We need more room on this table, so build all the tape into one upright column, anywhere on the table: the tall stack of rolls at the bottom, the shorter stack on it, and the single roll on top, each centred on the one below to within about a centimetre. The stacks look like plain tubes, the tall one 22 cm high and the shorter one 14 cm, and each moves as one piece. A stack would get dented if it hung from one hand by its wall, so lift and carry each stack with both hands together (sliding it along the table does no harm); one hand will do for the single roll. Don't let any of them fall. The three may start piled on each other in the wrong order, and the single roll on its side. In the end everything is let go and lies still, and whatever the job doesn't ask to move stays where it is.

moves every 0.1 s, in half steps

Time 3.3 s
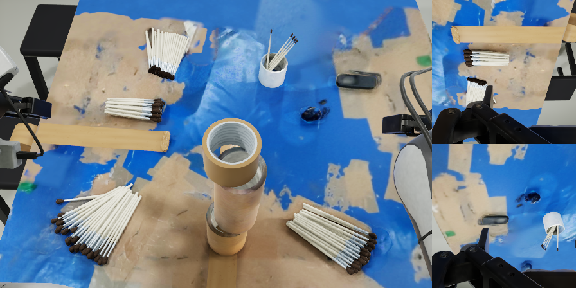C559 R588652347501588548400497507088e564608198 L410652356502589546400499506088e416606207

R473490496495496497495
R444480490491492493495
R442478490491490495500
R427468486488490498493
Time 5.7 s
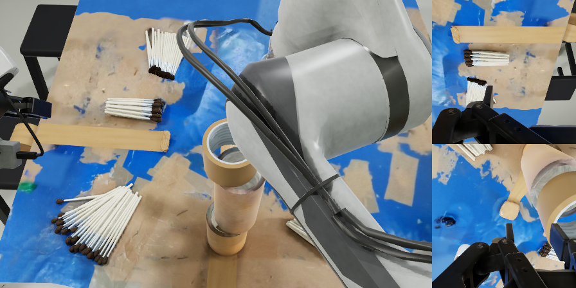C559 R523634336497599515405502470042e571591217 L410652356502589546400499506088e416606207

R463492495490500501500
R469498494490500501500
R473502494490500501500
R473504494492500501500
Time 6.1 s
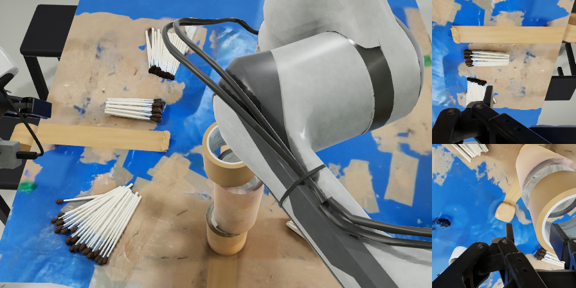C559 R520634336497599513405502469042e570590220 L410652356502589546400499506088e416606207

R475506493492500501500
R477502495494500501500
R481498495494502503500
R485494496
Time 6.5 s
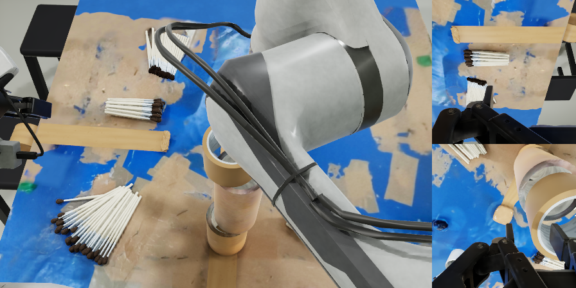C559 R519636336498599512405502468042e570589221 L410652356502589546400499506088e416606207

R485492496
R488492498
R488492498
R490492497
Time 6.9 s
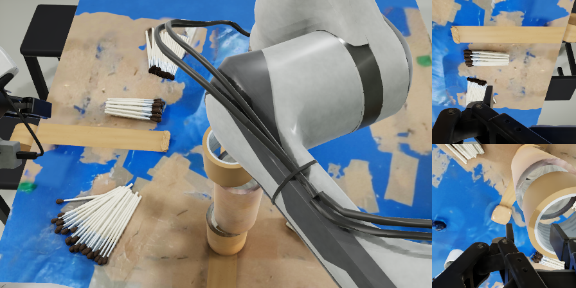C559 R518635336497599511405501469042e570589221 L410652356502589546400499506088e416606207

R494494497
R496498499
R498500498
hold
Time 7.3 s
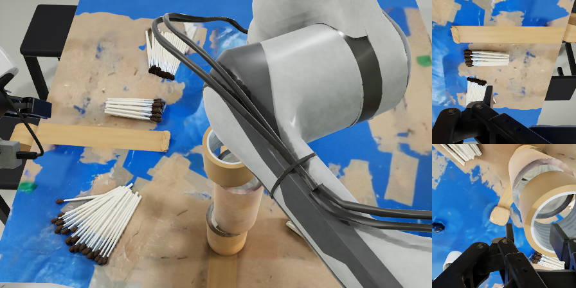C559 R517635335496599510405500469042e570589222 L410652356502589546400499506088e416606207

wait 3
R500522498
R498544498
R498550500
R499550504
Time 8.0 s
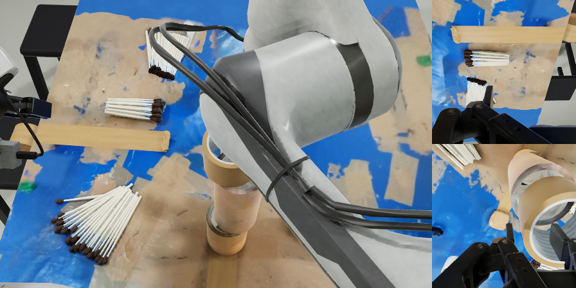C559 R516639334497600508405500469042e569589222 L410652356502589546400499506088e416606207

R499550510
R498550512
R499538510506500501500
R499526508506500501500
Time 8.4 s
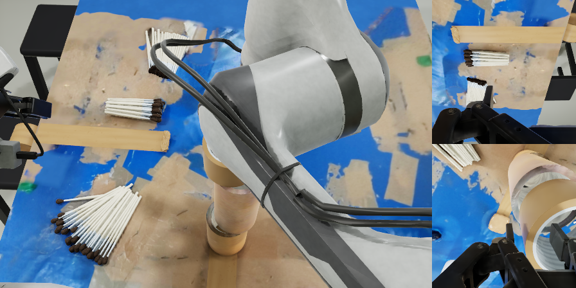C559 R516644335498600507405500469042e569589222 L410652356502589546400499506088e416606207

R501510508506500501500
R501502508506500501500
R501500508506500503460
R501500508506500503460
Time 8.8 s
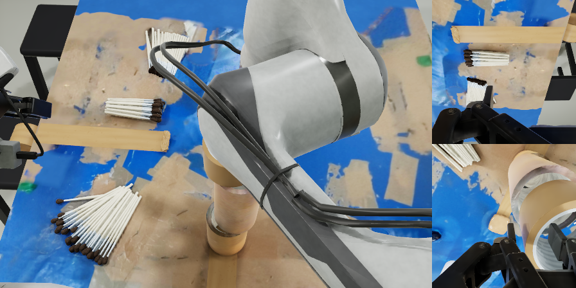C559 R516644335498600507405500469034e569589222 L410652356502589546400499506088e416606207

R501500508506500503461
R501500508506500503471
R501500508506500503480
R503502506504500501487
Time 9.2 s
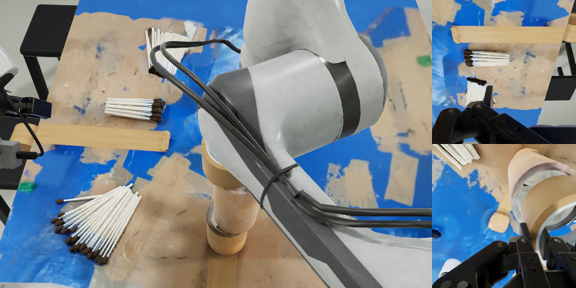C559 R516644335497600508405500469013e569589222 L410652356502589546400499506088e416606207

R503502504504500501487
R504502501504500501487
R504502499
R504504499
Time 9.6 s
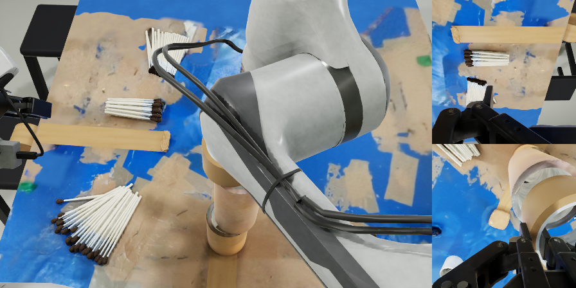C559 R516644336497599510405500469013e570589221 L410652356502589546400499506088e416606207

R502504500
R502504500
R502470500
R502438500
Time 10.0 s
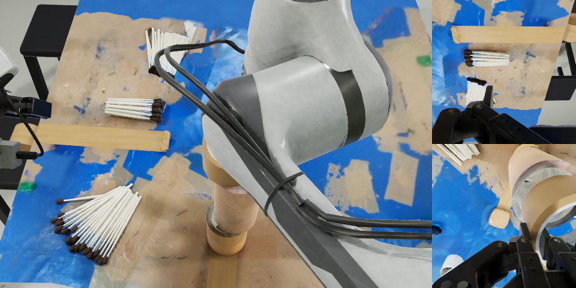C559 R516643336496599511405500469013e570590220 L410652356502589546400499506088e416606207

R525430517
R547428534
R549446534495498497490
R565464546495498493490
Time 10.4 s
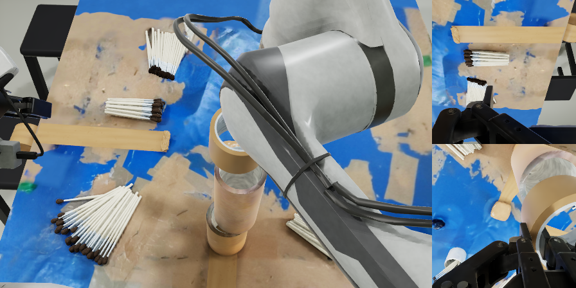C559 R520636339493599513405497470013e571589221 L410652356502589546400499506088e416606207

R572474555495496491490
R582478565495496491490
R568478555495496493490
R571478559495498493490
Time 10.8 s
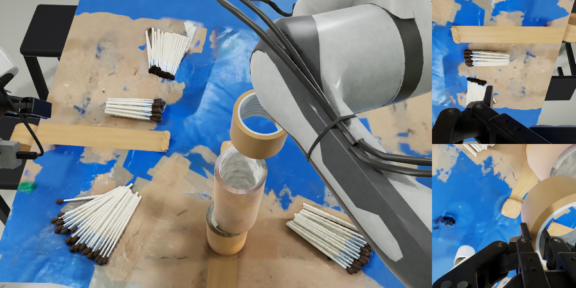C559 R530635345494599512405497470013e571587225 L410652356502589546400499506088e416606207

R573478561495498493490
R580480568497498492490
R575496564497496492490
R569512561497496492490
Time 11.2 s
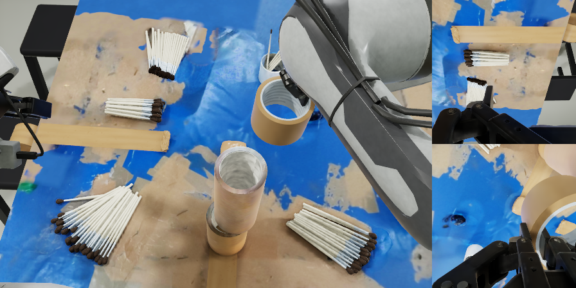C559 R539636352494599511405497470013e570585229 L410652356502589546400499506088e416606207

R560536556499496492490
R553556551499496492490
R553572545499496492490
R543558534499498492490
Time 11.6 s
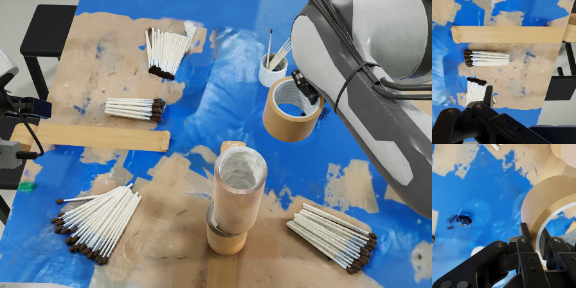C559 R545644358494599510405497470013e570584233 L410652356502589546400499506088e416606207

R543560530501498494490
R543564530501496494490
R545574532501496494490
R540560527501496494490
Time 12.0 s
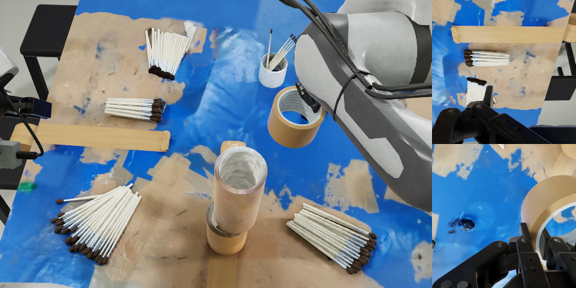C559 R549655361494599510405497470013e570583236 L410652356502589546400499506088e416606207

R540564529501496492490
R540566529501496492490
R543576530501496492490
R538562527499496494490
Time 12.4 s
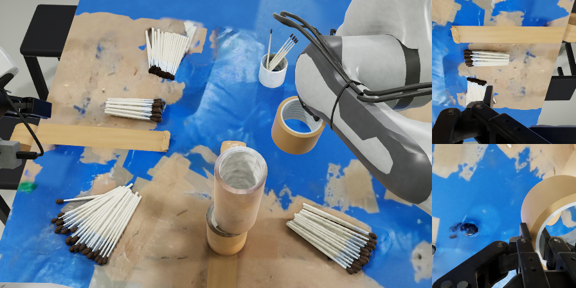C559 R552666364494599510405498470013e570582239 L410652356502589546400499506088e416606207

R538566527499496494490
R536570529499496494490
R538578529501496494490
R534564526499496494490
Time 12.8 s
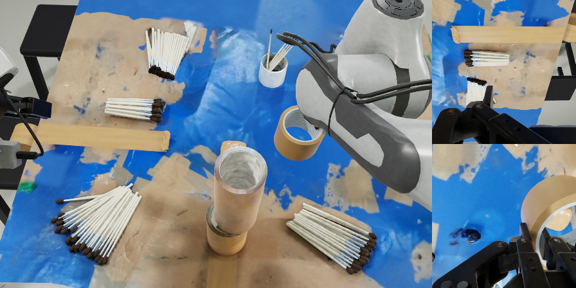C559 R555677366494599510404497471013e569581244 L410652356502589546400499506088e416606207

R534568526499496494490
R534572526499496494490
R536582527499496494490
R534566524499494494490
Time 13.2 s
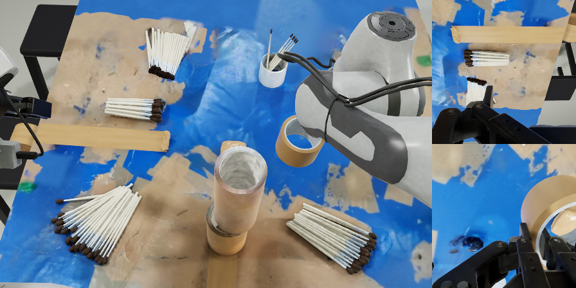C559 R557689368494599510404497471013e569580250 L410652356502589546400499506088e416606207

R532570524499494494490
R532574526499494494490
R532584528499494494490
R530570524499494494490
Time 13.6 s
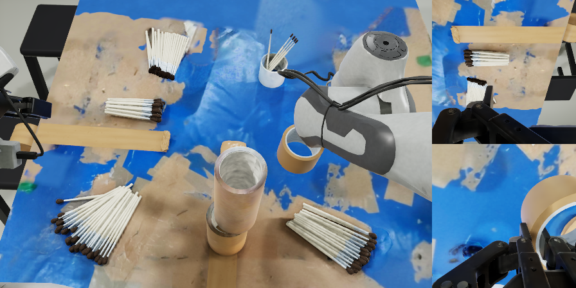C559 R560700369494599510404498471013e569579258 L410652356502589546400499506088e416606207

R527574522499494494490
R525578523499494494490
R525588523499494494490
R523572521499494494490
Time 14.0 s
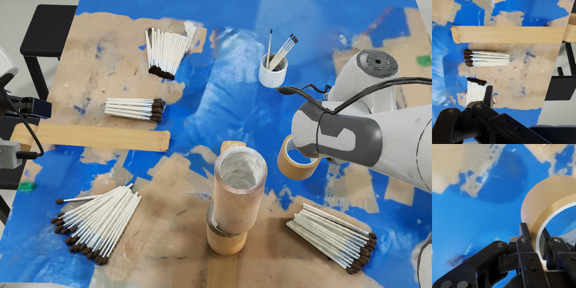C559 R561711370495599511404498471013e569580267 L410652356502589546400499506088e416606207

R521578519499494494490
R519578520499494496490
R517576518499494496490
R516572516497494496490
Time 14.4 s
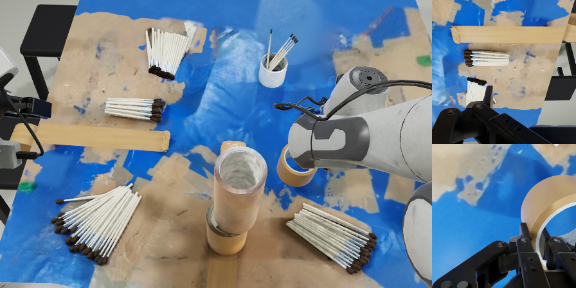C559 R562722371496599511404499471013e568581277 L410652356502589546400499506088e416606207

R514554514497494496490
R512544516500494498490
R510536517500494498490
R510526517500494498490
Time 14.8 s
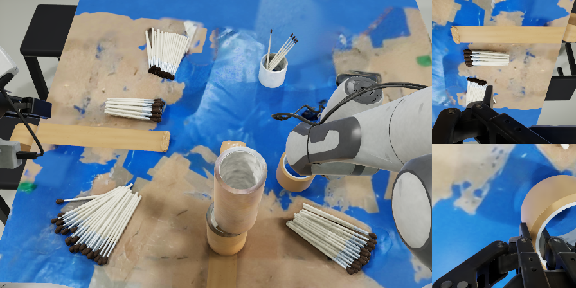C559 R563729371496599510404499471013e568583283 L410652356502589546400499506088e416606207

R510524517
R508522517
R508516517
R508516517
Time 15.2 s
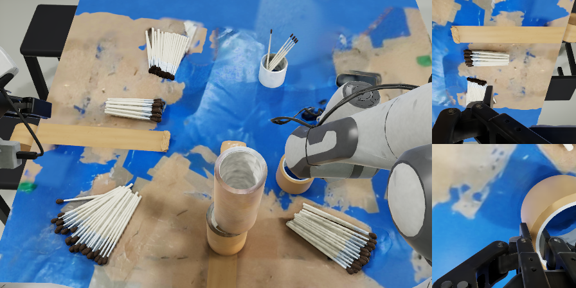C559 R563732371497599510404500471013e568584286 L410652356502589546400499506088e416606207

R508516517
R508516517
R508516517
R508514517
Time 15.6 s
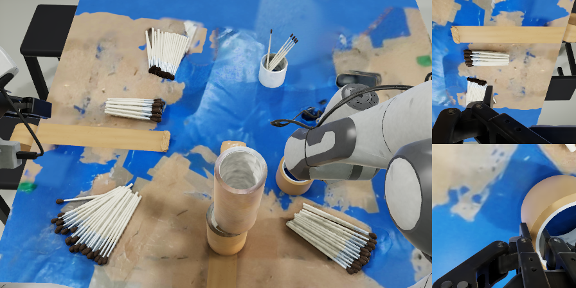C559 R563734371497599510404500471013e568584288 L410652356502589546400499506088e416606207

R508512517
R507508519
R506508517
R506508517
R506508517
R506508517
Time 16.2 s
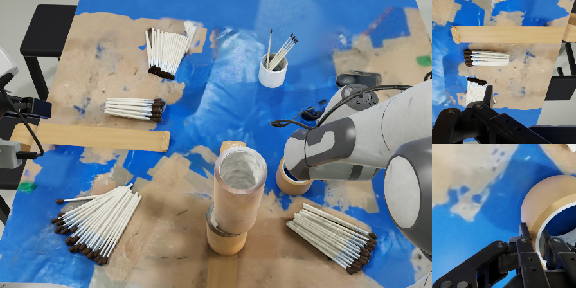C559 R563734371497599510405500470013e568584288 L410652356502589546400499506088e416606207

R506508517
R506508513
R503508510
R503508506
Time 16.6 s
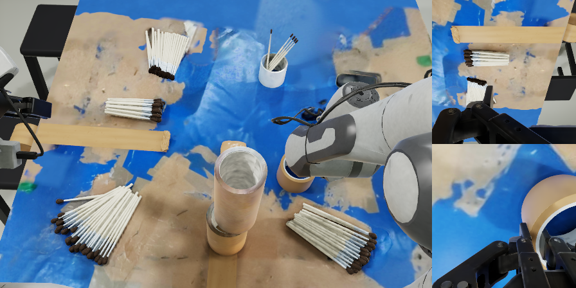C559 R564734373497599511405500469013e568585289 L410652356502589546400499506088e416606207

R500508502
R500508498
R500508498
R500508498
R500504498500500500527
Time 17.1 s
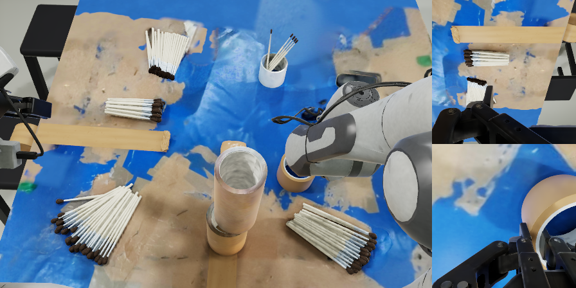C559 R564734373497599511405500469013e568585290 L410652356502589546400499506088e416606207

R500500500500500500527
R500500500500500500527
R498498500500500500518
R497466496500500500509 L514490498500508500500
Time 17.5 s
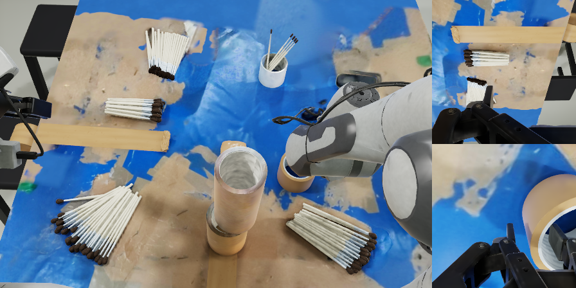C559 R565734373497599511405500469040e568585290 L410652356502589546400499506088e416606207

R499434492 L527482494500516500500
R498424488 L533480493500518500500
R497402478500490500500 L553476489500524498493
R494390471502482502500 L569476485499530496493
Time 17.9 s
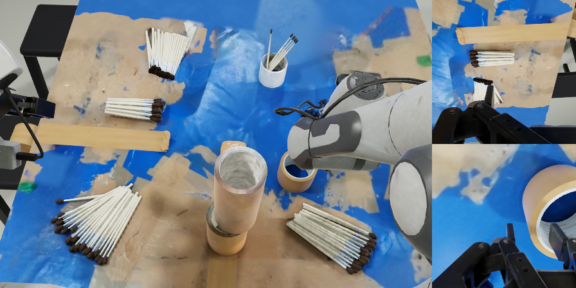C559 R565727375496599512406501467041e569583284 L413650356504589546401498513083e414607207

R491382465504476501500 L580476481499534494495
R491406463503482504500 L564480483499528494500
R486410454503480504500 L566482481499528496500
R478410444503476506500 L568484479499530496500
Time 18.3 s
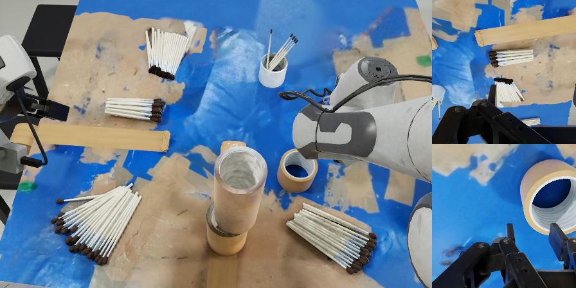C559 R564714375495599515410502457041e569580272 L422648355511589545403499526081e408607207

R472404441505472507500 L578482477499534496500
R472420445503478508500 L564484479499528496500
R468416442503476508500 L566484479500528498492
R463414436503472510500 L570486478500530498492
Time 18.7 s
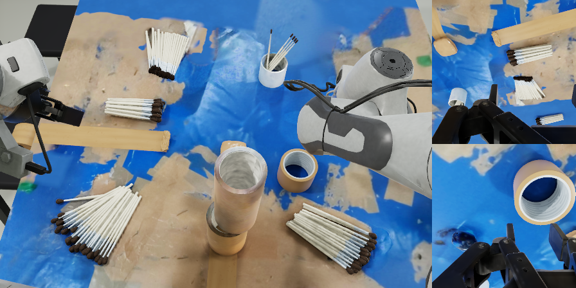C559 R562703372492598517416503446041e569579259 L430647353517589543408499538075e403608207

R456408433503470510500 L580486477500534498494
R462426441503476510500 L564488479500528498500
R459424437504476512500 L566488479500530498500
R456424433504472512500 L568488479500530498500
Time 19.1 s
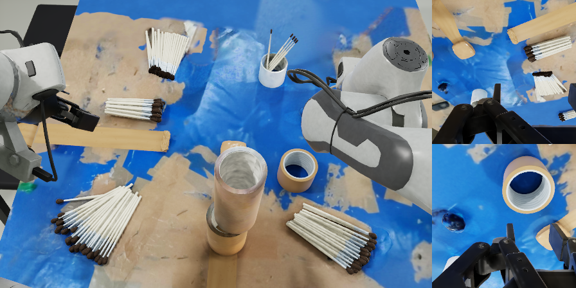C559 R559692368488598518424503435041e571580248 L439646352522588541414499550072e398608209

R452416430504468514500 L578488477499534496500
R457432437504476512500 L564490479498528498500
R455428436504474512500 L566490481498528498492
R452428430502472514500 L568492481498530498492
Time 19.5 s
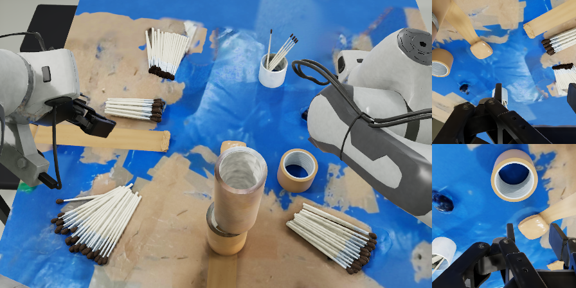C559 R555682363484597519433503426041e574583237 L448645349528588539421499561067e394608211

R447422426502468514500 L578492481498534498494
R455436436502476514500 L563494485496528499500
R453432436502474514500 L567494487496528499500
R450428432500470514500 L569494488498530498500
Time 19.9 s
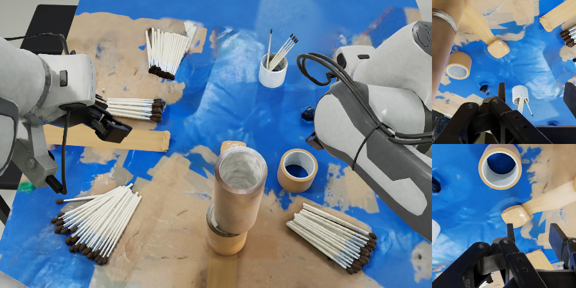C559 R550673357479596519443503418041e577586228 L456645347533588534429499571064e390606215

R444422429500466516500 L579492485498534498500
R453436440500474514500 L565492489498528498500
R451434438500474514500 L567492491498528498491
R448434432500470514500 L572494492500530498491
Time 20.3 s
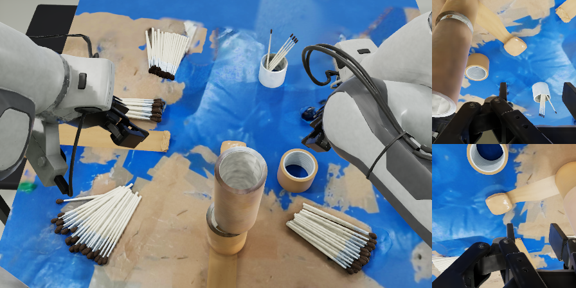C559 R545664351473595518454503411041e581590222 L465645345537588529440499580058e387604219

R441426425498466516500 L580494491500534498494
R451440436498472514500 L566494493500526498500
R450438432498472514500 L568494495500528498500
R447440426498470514500 L572494494500530498500
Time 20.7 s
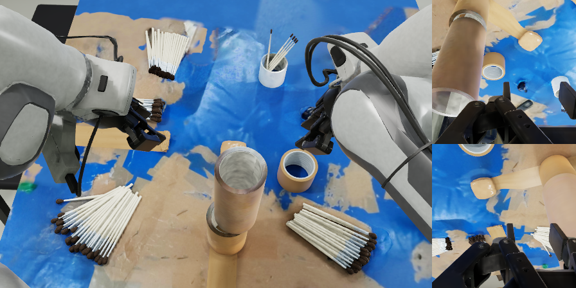C559 R539655345468593515466503406041e585593218 L473645343540588524451499587055e385600225

R440434417498466516500 L582496491499534496500
R452448430496472515500 L566496495499526496500
R447454424496470515500 L572498494497528496492
R444460417496468515500 L578498491499532496492
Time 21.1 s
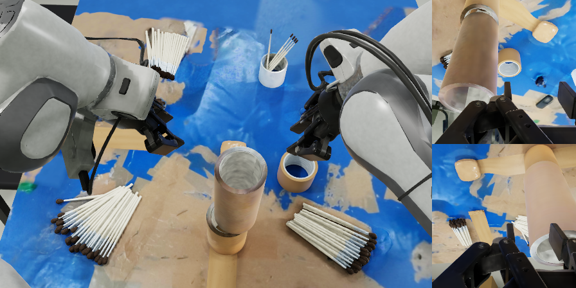C559 R532649338462592511478503402041e590596215 L482646341543588518463499593050e385597232

R442464415496468515500 L580496491499534496494
R439476411496468515500 L583498491499534496500
R442486413496470515500 L580500493497532496500
R446498417496472513500 L572500494497530496500
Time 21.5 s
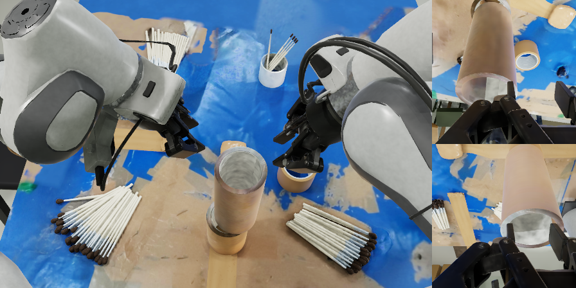C559 R525645330457590506492503400041e595598214 L492647339545588512477499597047e385593239

R453506422493474511500 L562500497497526496500
R464508432495480509500 L550498499497520496500
R472512441495484509500 L542500500499516496494
R479514450495488507500 L538502499499514496494
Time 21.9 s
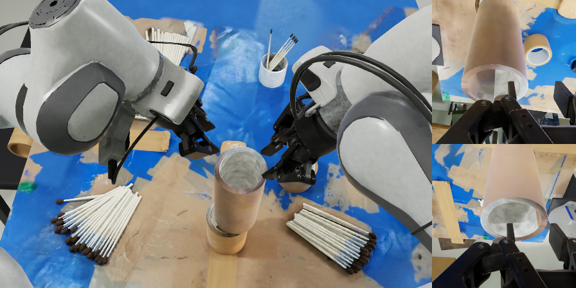C559 R520646325455589502500502400041e598600214 L498648339546589507486499599043e387589245

R482516456495490507500 L534504497499512496495
R482516460495490507500 L532504498499512494500
R483514462497492506500 L530504498499510494500
R481514462497492506500 L530504498499510494500
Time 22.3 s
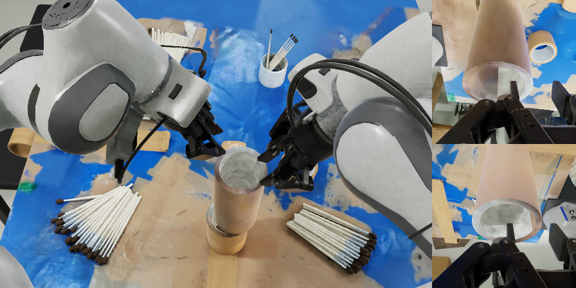C559 R519648323454589500502501400041e598600214 L501649338547588505491499600041e389588247

R481514464497492506500 L530504498499510496500
R481510468497494506500 L524502499499508496500
R484506472499494506500 L520498499497506496500
R486502474499496506500 L516496502497504496500
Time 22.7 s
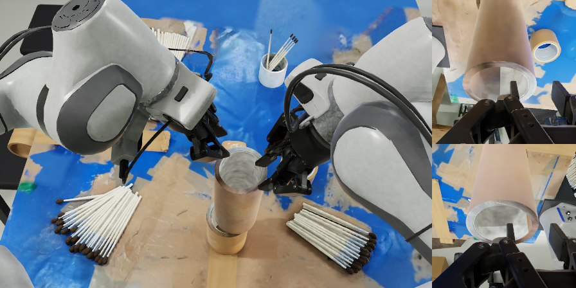C559 R518649322454589499504501400041e599600214 L503651338546588504493499600041e389588249

R487502476499496506500 L514494500499504496500
R487502476499498506500 L512494500499504496500
R487502476499498506500 L512492498499504496500
R489502479499498506500 L510494501
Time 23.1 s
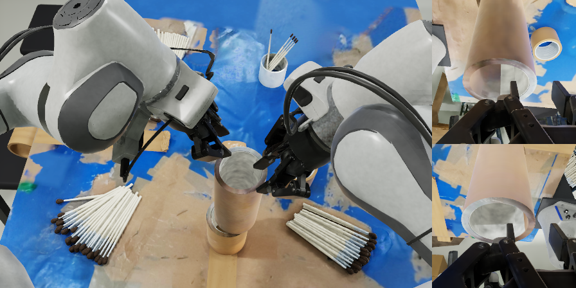C559 R517650320453588498505500400041e600601214 L504650338547588503494500600041e390587249

R494500485 L508496501
R497500492 L504498501
hold
hold
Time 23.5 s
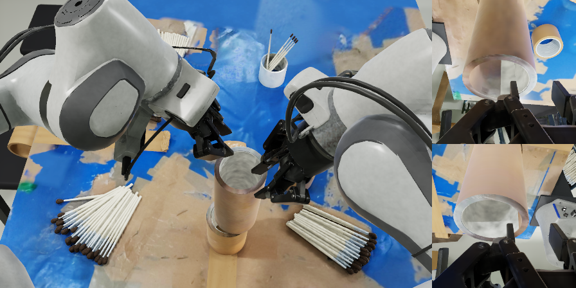C559 R517650319452588498506501400041e601603212 L505650338548588503495500600041e390587250

hold
hold
hold
hold
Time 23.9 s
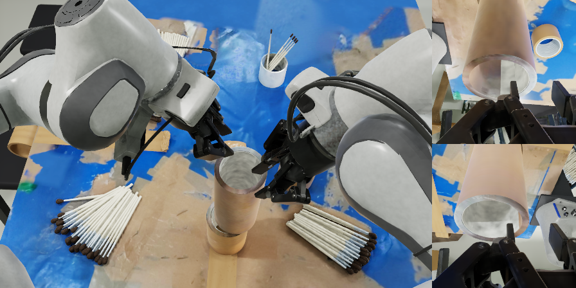C559 R517650319451587498506501400041e601603212 L505650338548588503495500600041e390587250

hold
hold
R489522506 L510522503
R479544507 L521544507
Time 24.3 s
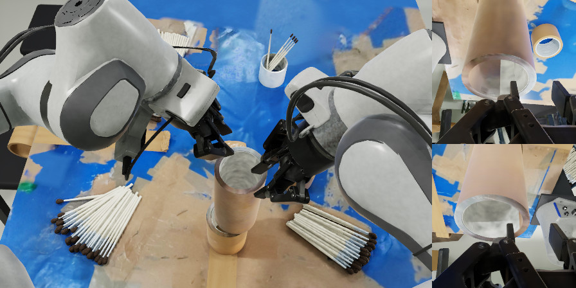C559 R516650319451587498505500400041e601602213 L505650339548587503495500600041e390587251

R466564505 L535566505
R458578502 L543582502
R460572500 L540578500
R465562499 L534566499
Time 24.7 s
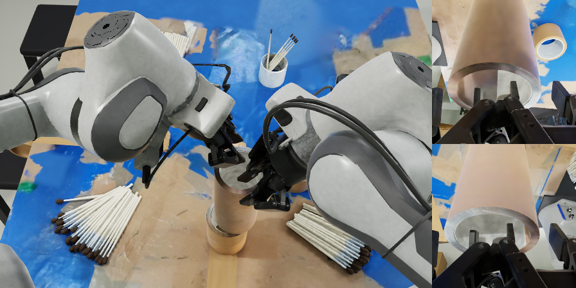C559 R511660319451587497505499400041e602600216 L511660340548588503495500600041e395584255

R482538498 L516542500
R496518501 L502522498
R502502502 L495504497
R504492501 L493494495
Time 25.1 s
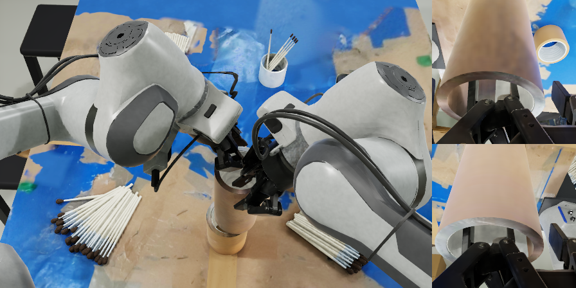C559 R509664319451587497505499400041e601599217 L513663340548588502495500600041e397583257

R504492501504498499460 L493494495500500498460
R504492501504498499460 L493494495500500498460
R504492501504498499463 L493494495500500498464
R504494499502498500472 L495494495500500498473
